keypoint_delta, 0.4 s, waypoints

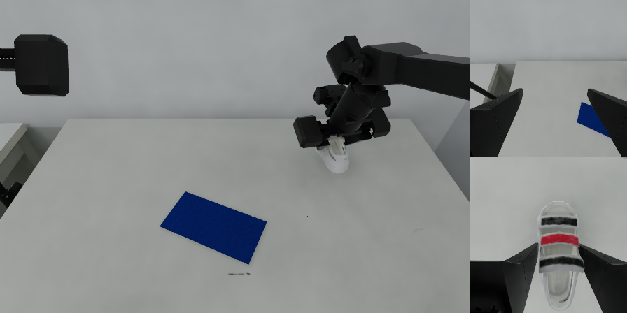R 208 438 490, -5 95 31, 98 -1 19, 47. L -278 194 351, 1 63 77, 100 1 -2, 86. Camera 523, -1 69 72, 100 1 0

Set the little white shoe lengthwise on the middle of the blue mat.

R362500444485501455447502509 L500500500
